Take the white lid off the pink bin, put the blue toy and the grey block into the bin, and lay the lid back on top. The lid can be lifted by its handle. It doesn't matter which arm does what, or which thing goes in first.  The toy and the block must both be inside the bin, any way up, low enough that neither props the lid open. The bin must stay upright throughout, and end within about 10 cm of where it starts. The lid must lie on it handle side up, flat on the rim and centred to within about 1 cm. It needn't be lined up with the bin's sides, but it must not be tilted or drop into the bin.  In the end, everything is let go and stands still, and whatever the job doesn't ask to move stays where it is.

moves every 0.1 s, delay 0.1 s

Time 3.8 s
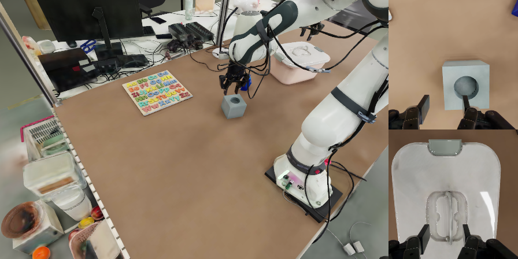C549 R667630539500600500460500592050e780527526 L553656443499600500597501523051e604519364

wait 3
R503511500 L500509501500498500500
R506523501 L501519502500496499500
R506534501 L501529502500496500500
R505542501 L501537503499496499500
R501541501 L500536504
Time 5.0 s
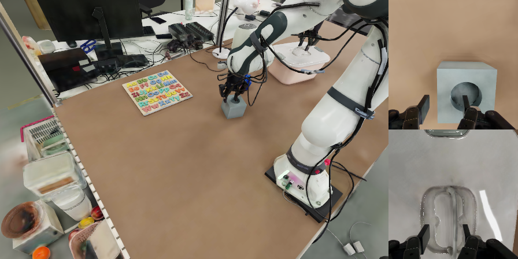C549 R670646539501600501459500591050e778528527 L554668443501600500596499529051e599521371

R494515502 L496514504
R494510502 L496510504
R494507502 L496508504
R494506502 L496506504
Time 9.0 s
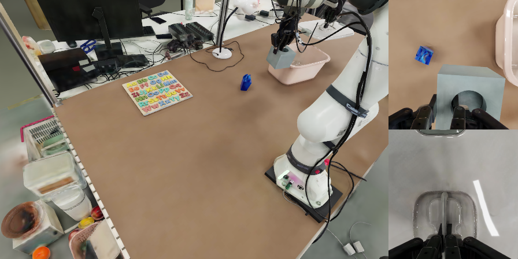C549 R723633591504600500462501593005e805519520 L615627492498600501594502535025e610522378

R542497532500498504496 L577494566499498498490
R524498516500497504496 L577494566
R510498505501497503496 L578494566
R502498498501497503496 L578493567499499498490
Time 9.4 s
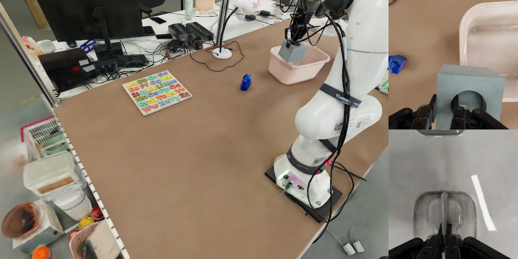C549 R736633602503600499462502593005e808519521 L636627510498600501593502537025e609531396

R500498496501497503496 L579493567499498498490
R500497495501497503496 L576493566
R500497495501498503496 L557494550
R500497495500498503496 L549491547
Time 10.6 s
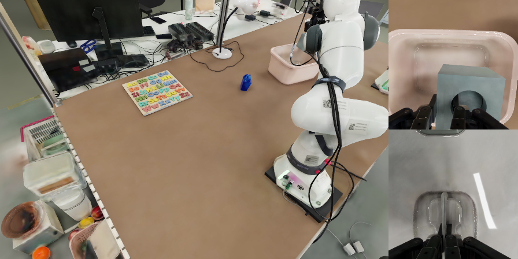C549 R736632601500600500460500592005e810518518 L672630540500600501591500542025e633577428

L511484499502504499490
L512486498502505499490
L511488497501505499490
L508492497501504499490
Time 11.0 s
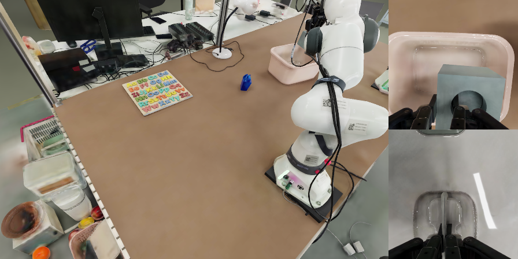C549 R736632601500600500460500592005e810518518 L673627541500600503591499542025e634579428

L503496498
Le500501500
Le499501501
R499499501 Le500502501
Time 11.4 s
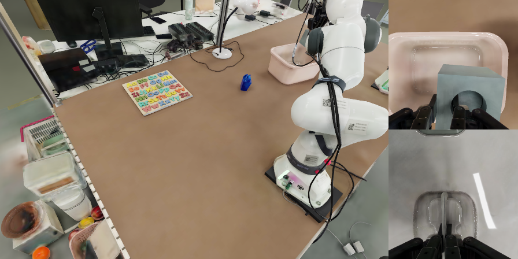C549 R736633601500600500460500592005e810518518 L674626541500600504592499539025e635579428

R499499501 Le501503500
R499499501 L504497501500497498490e504503500
L505495502501496497490e505502499
L505494503501495496490
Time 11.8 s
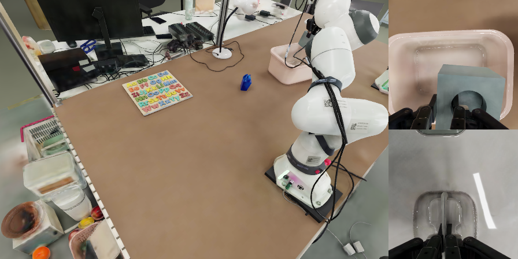C549 R736633601500600500460500592005e810518519 L673627540498600503593501536025e634579429

L505496502500496496490
L507496501500497497490
L508493501501497498490
L509490501
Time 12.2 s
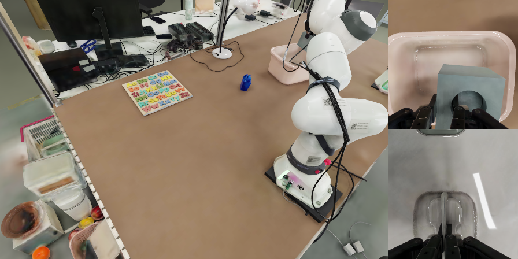C549 R736633601500600500460500592005e809518519 L672629540500600501593500538025e636581429

L510488501
L508489501
L506491501
L503494501
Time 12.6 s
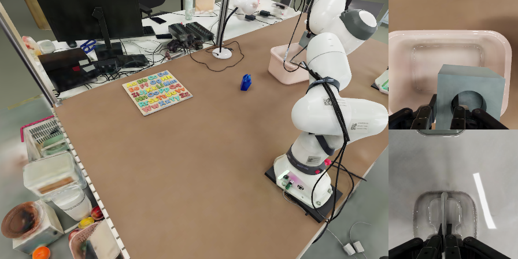C549 R736633601500600500460500592005e809518519 L674627540501600502592498540025e636580428

L501496501
L499498501
L499500501
L499501501
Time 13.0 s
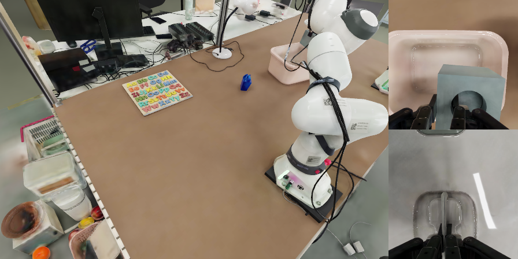C549 R736633601500600500460500592005e809518519 L675626540501600503592498540025e636580428

L499501501
L499501501
hold
hold
hold
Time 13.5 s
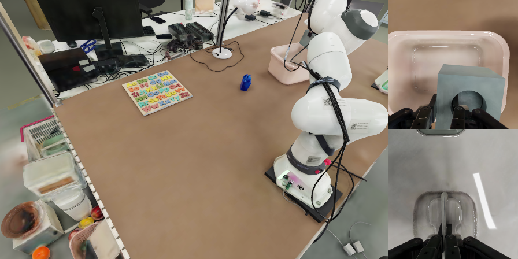C549 R736633601500600500460500592005e809518519 L674626540500600503592498540025e636580428

hold
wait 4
L501515501
L502529500499501499490
L504549500498501499490
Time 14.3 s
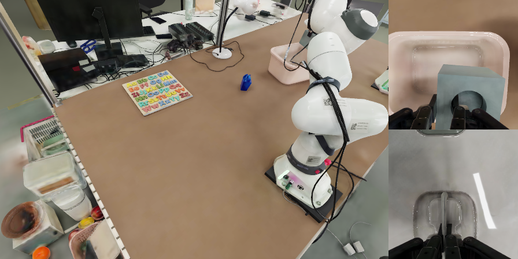C549 R736633601500600500460500592005e809518519 L674626540500600503592499540025e635580429

L505564500
L505574498497501499490
L506575496496501498490e473523510
L508571496497501498490
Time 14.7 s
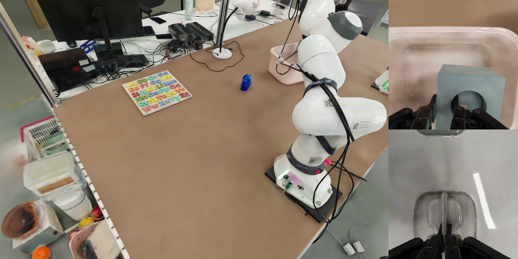C549 R736633601500600500460500592005e809518519 L674644541499600501592500540025e626584432

L509567498
L507552499
L506540499
L503527501
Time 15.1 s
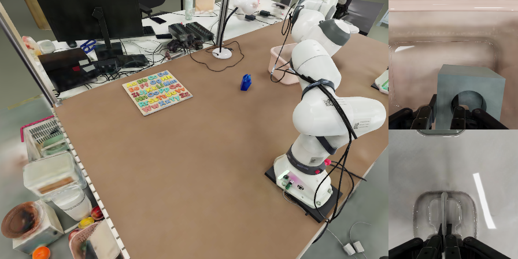C549 R736633601500600500460500592005e809518519 L676664540500600498592501539025e623591434

L502519502
L501512503
L502509504
L502505504
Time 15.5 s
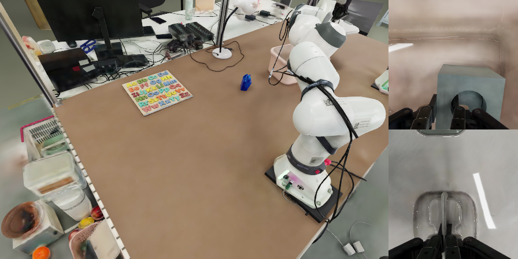C549 R736633601500600500460500592005e809518519 L676670539501600498592500539025e621594434

L502503504
L502502504502500501527
L501502504502500501527
L501502504502500501527
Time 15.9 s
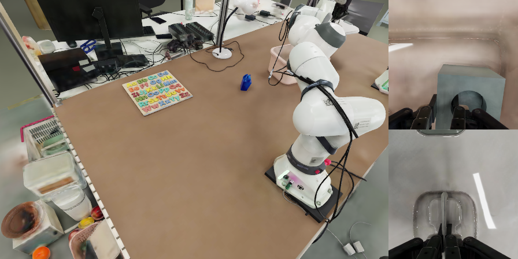C549 R736633601500600500460500592005e809518519 L676671539501600498592500539029e621594434

L501502503502500501519
L501502502501500500511
L502502501
hold
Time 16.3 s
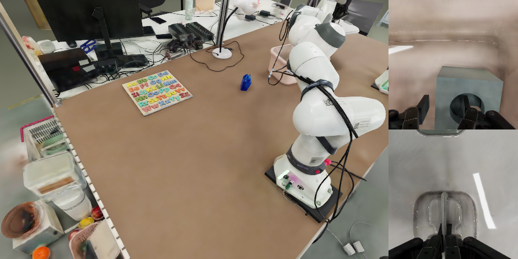C549 R736633601500600500460500592005e809518519 L676671540500600500592500539052e621594434

hold
hold
hold
hold
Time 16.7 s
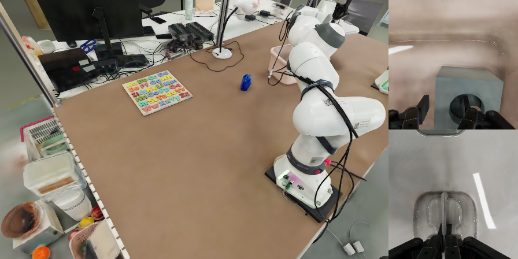C549 R736633601500600500460500592005e809518519 L676672540500600500592500539052e621594434

hold
hold
L499487500
L499473500
L497450496500504501500
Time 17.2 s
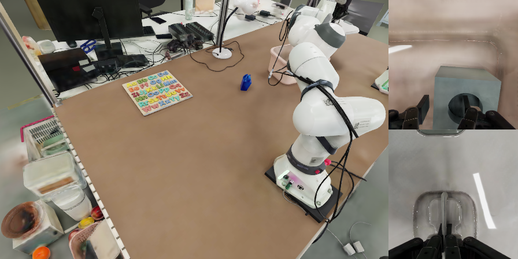C549 R736633601500600500460500592005e809518519 L677670541501600500592499540052e621594434

L493431490499508502500
L483417482499511503500
L475412475499514503500e467439490
L454430465498515504524e437436485
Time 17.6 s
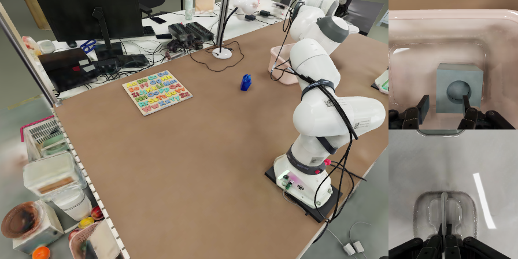C549 R736633601500600500460500592005e809518519 L678653541504600502593496536052e618587433

L432452456497515505524
L414479450497515507522
L408498444496515506513
L410508441497516504505
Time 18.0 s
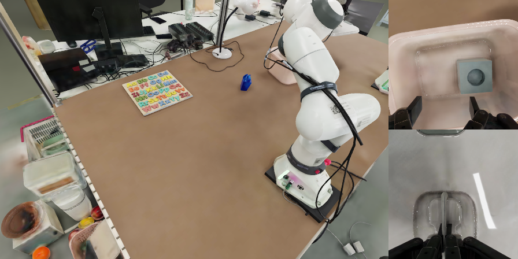C549 R736633601500600500460500592005e809518519 L661635535503600502597496525074e600572429

L415511441498516503500e417459450
L419510441498516503500e428460445
L419509442498516504500
L420507443498515504500
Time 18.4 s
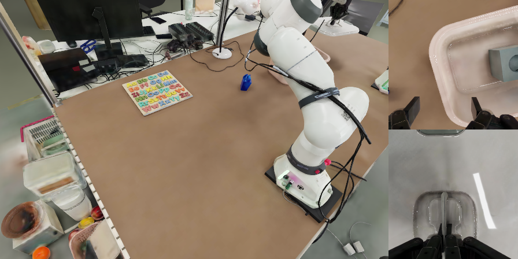C549 R736633601500600500460500592005e809518519 L635636524504600501599496513076e575565418

L421506444499515504500
L422507445499515503500e459469437
L422508446498515503500e465472437
L426516448498514503500
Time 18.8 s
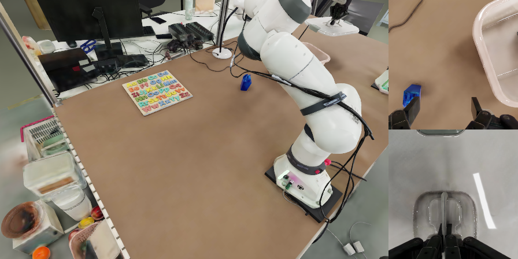C549 R736633601500600500460500592005e809518519 L611636512503600502600497501076e559560403

L432523451498513503500
L448534459498510502500
L462542467498507502500
L478546476498505502500e494497486
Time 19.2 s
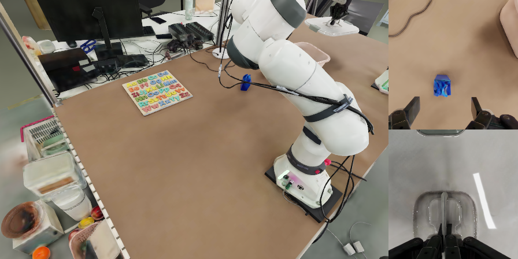C549 R736633601500600500460500592005e809518519 L590641501502600502600498492076e549558389

L490547483498505502500e498500497
L497535488498504501500
L498522491498504502500
L498512493498503502500
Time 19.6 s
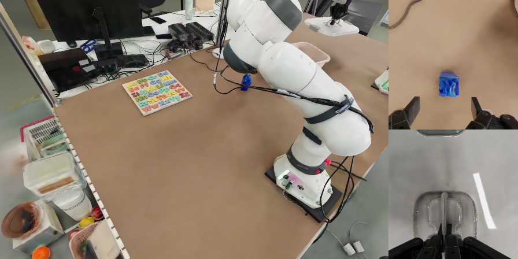C549 R736633601500600500460500592005e809518519 L587651498502600501599498490076e547559386

L497508494498503502500
L497508494498502502500
L497508494498502502500
L497507495498502502500
L497505496
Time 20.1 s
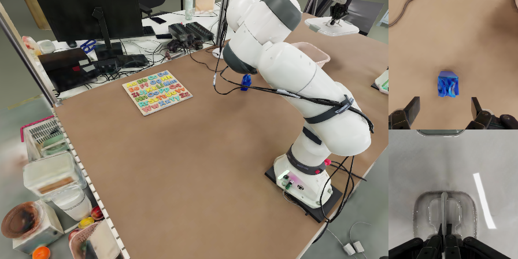C549 R736633601500600500460500592005e809518519 L587653497502600501599498489076e547559386

L497502498
L498499498
L499498499
L500498499
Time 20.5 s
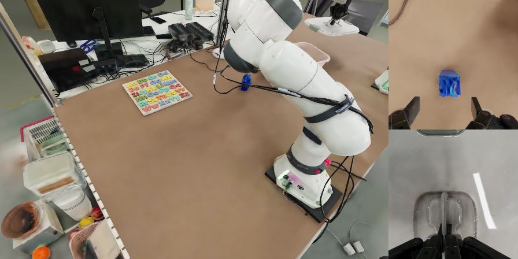C549 R736633601500600500460500592005e809518519 L586654497500600500599500487076e548559386

hold
L502500499
L502501499
L502501499
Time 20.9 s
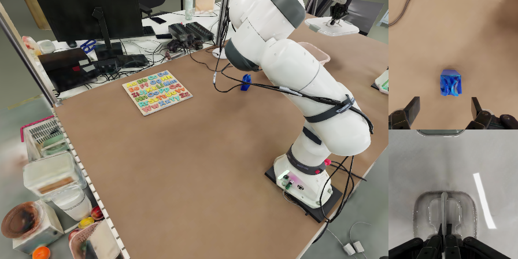C549 R736633601500600500460500592005e809518519 L586653496499600500599501487076e548558386

hold
hold
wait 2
L502511501500499499500
L502522501500498499500
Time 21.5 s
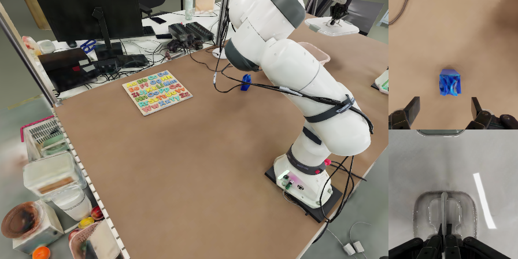C549 R736633601500600500460500592005e809518519 L586654496500600499599500488076e548558386

L503535501
L503543501
L503546502
L504547503501497500500
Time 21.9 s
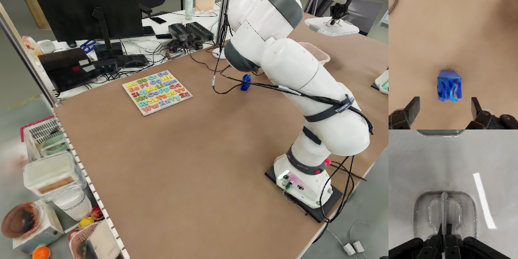C549 R736633601500600500460500592005e809518519 L586663496500600498599500487076e548560388

L505540504502497500500
L506533504502497500500
L506526504502497500500e497514509
L505521505e499511508
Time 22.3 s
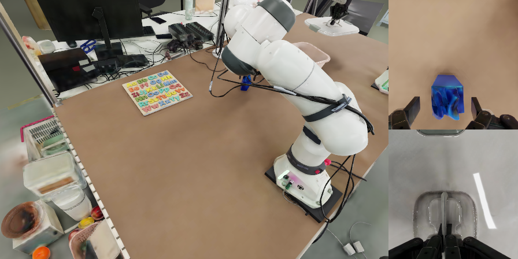C549 R736633601500600500460500592005e809518519 L586674495501600499599499488076e547564391

L504516504
L503512504
L503508504
L503505504
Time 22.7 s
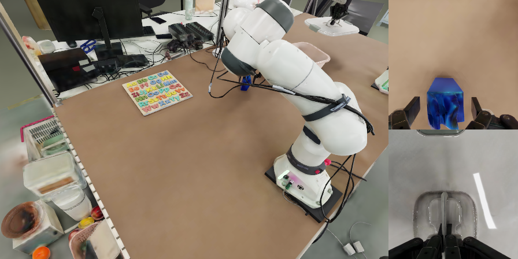C549 R736633601500600500460500592005e809518519 L586678495501600499599499488076e547565392

L504504504501498501460
L504504504501498501460
L504504504501498500460
L503503502500499500460
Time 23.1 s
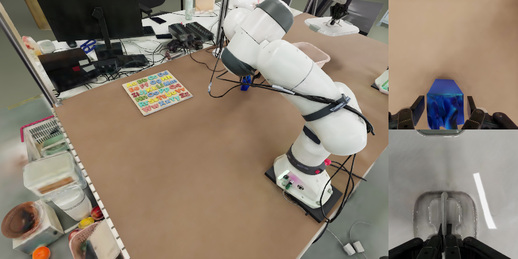C549 R736633601500600500460500592005e809518519 L586679496500600500599500489060e547566392

L501502501500499499460
L500501501500500499460
L500501501500500499460
L500501500500500499460
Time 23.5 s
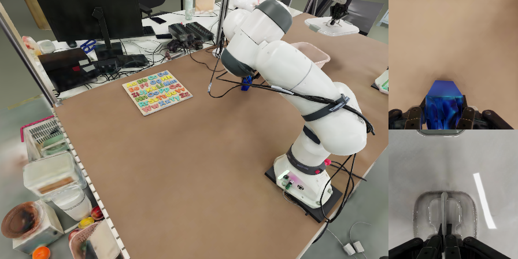C549 R736633601500600500460500592005e809518519 L587679496500600500600500490046e547566393

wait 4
L500498498
L500495498
L500480498499500500490
L499464498499499500490
L501438499499495500490
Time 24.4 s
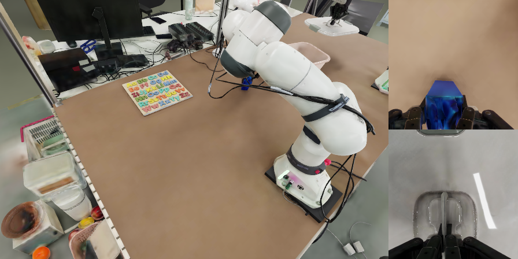C549 R736633601500600500460500592005e809518519 L587678497501600501600499490046e546566392

L502416499498492501490
L510405502498489502490e528447488
L517402505498488504490e538442494
L533412512497488506490
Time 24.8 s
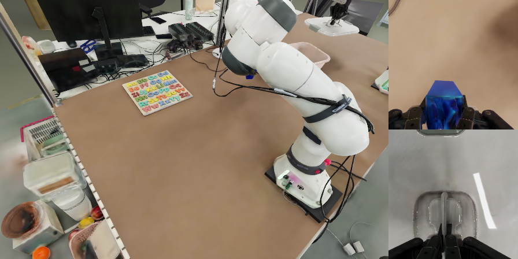C549 R736633601500600500460500592005e809518519 L590657500506600502600494498046e548561389

L545421518496487507490
L561439527496487506490
L571452534497487505490
L577468539497487504490
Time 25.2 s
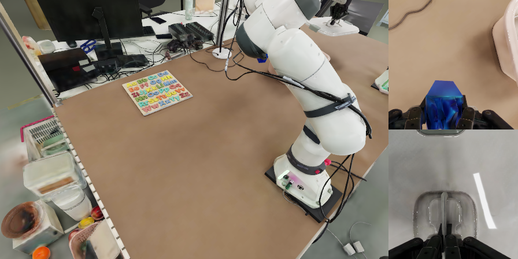C549 R736633601500600500460500592005e809518519 L605636507504600502599496511046e559552395

L577479541497487504490e569496554
L577486543497486503490e572504553
L577487544497486502490
L576484544498486502490
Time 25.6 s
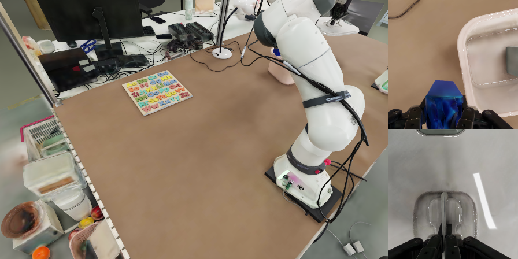C549 R736633601500600500460500592005e809518519 L629633519502600501597498523046e576554411

L577483545498486501490
L566485539498488499490
L554488533498490499490
L532490522498493498490
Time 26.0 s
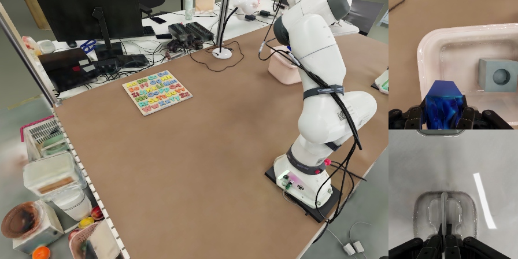C549 R736633601500600500460500592005e809518519 L652632531499600501594500535046e596560423

L513489514499496499490
L502487508
L497485504
L498484502
